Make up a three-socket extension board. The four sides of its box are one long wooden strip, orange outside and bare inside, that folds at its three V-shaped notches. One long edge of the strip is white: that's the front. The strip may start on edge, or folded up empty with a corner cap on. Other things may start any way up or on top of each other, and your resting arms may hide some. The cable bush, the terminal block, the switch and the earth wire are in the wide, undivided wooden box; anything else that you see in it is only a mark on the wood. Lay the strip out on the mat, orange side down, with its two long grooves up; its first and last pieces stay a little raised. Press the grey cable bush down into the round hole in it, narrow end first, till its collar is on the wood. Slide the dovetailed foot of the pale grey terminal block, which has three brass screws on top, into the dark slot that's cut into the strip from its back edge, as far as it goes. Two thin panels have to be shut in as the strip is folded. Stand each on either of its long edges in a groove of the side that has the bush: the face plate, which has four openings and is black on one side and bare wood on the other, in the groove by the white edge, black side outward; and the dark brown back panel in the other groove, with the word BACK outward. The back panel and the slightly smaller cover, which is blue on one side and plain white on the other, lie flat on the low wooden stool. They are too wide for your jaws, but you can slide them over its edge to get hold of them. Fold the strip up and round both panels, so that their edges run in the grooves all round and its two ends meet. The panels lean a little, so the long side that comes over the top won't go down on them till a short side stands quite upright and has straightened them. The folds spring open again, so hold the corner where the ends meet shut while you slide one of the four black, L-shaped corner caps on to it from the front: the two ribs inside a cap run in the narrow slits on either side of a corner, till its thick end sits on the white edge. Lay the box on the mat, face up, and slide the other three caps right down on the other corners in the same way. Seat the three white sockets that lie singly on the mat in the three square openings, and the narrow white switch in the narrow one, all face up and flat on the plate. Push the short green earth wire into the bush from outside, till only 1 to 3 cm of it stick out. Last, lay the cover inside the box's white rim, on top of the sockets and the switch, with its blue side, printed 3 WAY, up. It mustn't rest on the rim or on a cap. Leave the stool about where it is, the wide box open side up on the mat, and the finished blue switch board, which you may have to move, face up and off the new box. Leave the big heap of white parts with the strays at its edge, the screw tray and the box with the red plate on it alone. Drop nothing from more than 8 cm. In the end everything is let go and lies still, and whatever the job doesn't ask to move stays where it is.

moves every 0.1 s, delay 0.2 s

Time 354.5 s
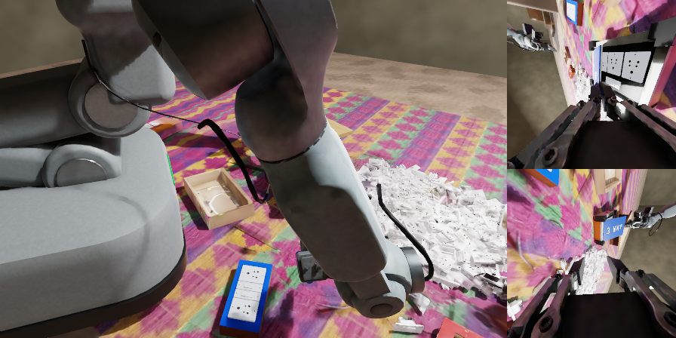C531 R545625391511551585486416552044e494508314 L535635493521550416488587549004e469522550

L499500500
L502500500
Le506500495
L502499501e505499497
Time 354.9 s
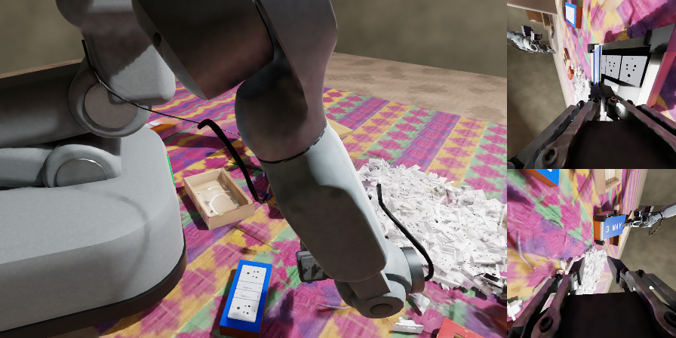C531 R545625391511551585486416552044e494508314 L534636493520551416488586549004e469522550

L502498501
L502497501
L502497501
L502497501
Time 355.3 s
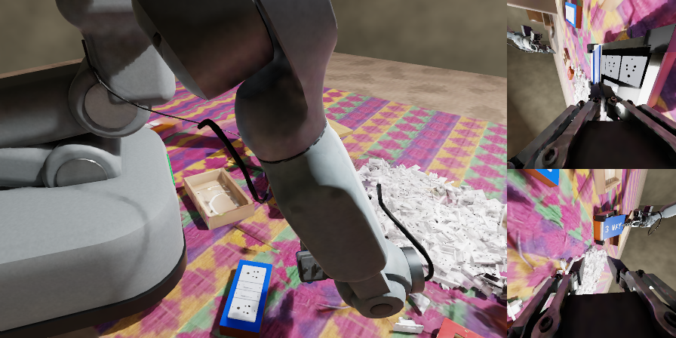C531 R545625391511551585486416552044e494508314 L534636492520551416488586549004e470522549

L502498501
L502498501
L502498500
L502498500
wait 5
L501498500500500499514
L501497499500501499506
L501498499501502500508
L500499499
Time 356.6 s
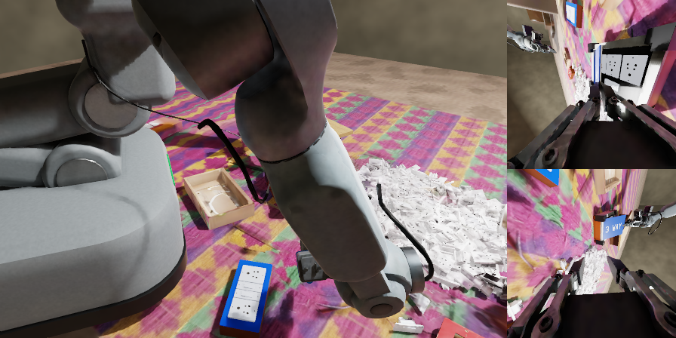C531 R545625391511551585486416552044e494508314 L534635493520550416489587549008e470521550

L499504501504501501506
L497509503507501502500
L497510504508501502505e508487500
L498512504509500502500e509487500
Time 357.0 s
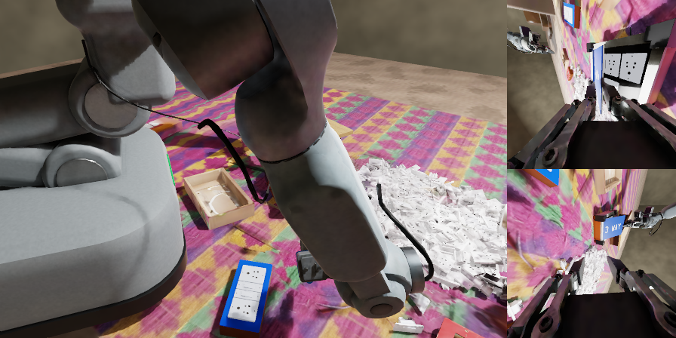C531 R545625391511551585486416552044e494508314 L535636493519554418489584553015e471519550

L496514504510501503505
L496513503509501503500
L497513503507501502500
L497513502505500501500
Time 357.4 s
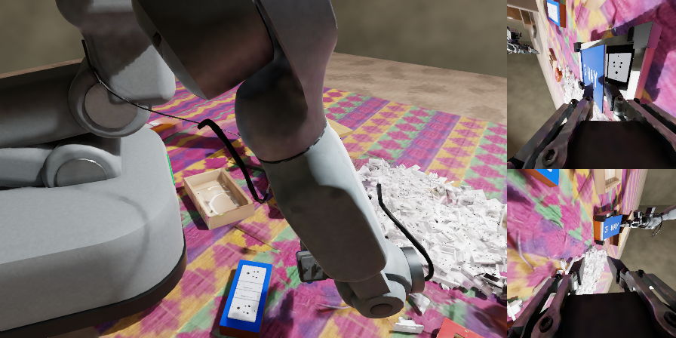C531 R545625391511551585486416552044e494508314 L534641496517565426486576563020e473515550

L497515503505500501500
L496516502504500502500
L498515502504500501505
L498515504504500501505e507503492
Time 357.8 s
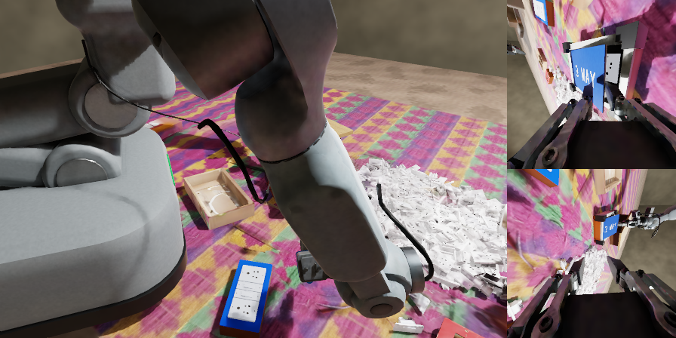C531 R545625391511551585486416552044e494508314 L534647497515571431484570569021e475515549

L497508506503500501500e506498495
L496501508
L498493511
L497490511
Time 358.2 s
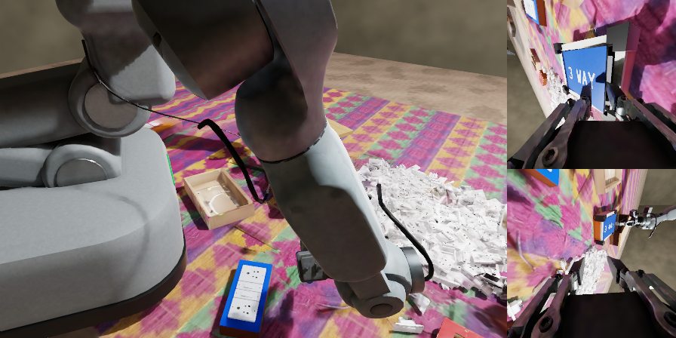C531 R545625391511551585486416552044e494508314 L533650498515574434483568572026e476515548

L495482517
L493475522
L492469529
L491465531
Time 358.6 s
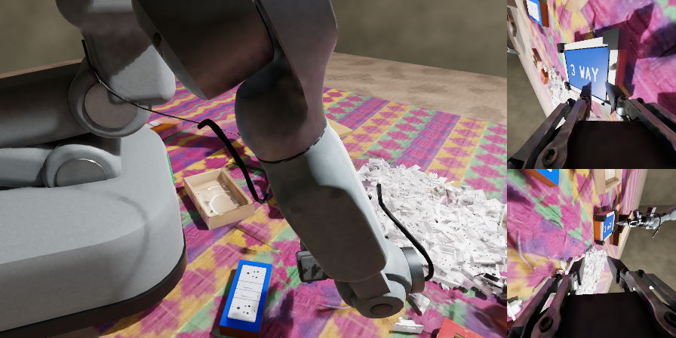C531 R545625391511551585486416552044e494508314 L532644505515574434483567572026e474510552

L495479519
L498494505e502492501
L496501496
L498502499
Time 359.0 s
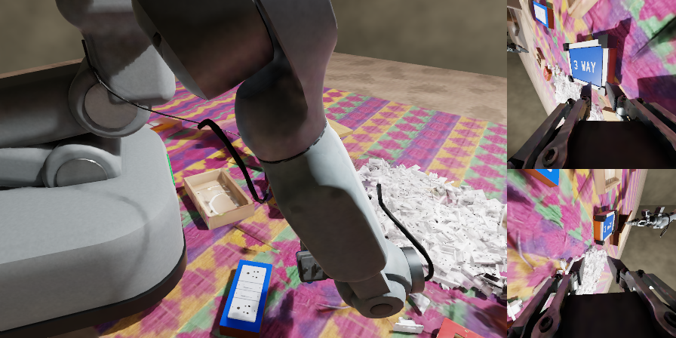C531 R545625391511551585486416552044e494508314 L530633514515574434483568572026e470501558

hold
hold
hold
hold
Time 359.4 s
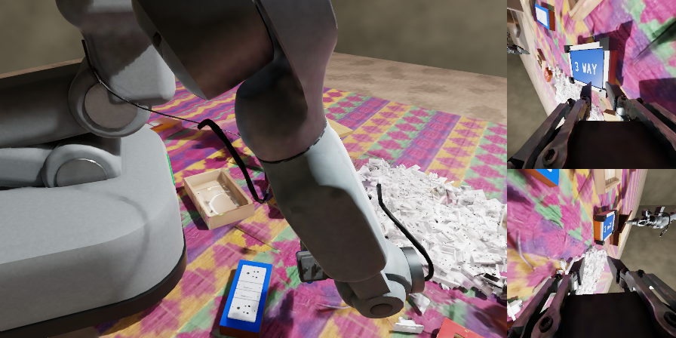C531 R545625391511551585486416552044e494508314 L530633514515574434484567572026e471500557

hold
hold
hold
hold
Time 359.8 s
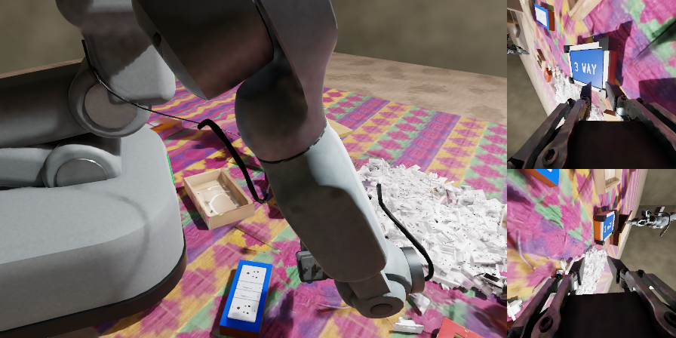C531 R545625391511551585486416552044e494508314 L530633514515574434484567572026e471500557

hold
hold
hold
hold
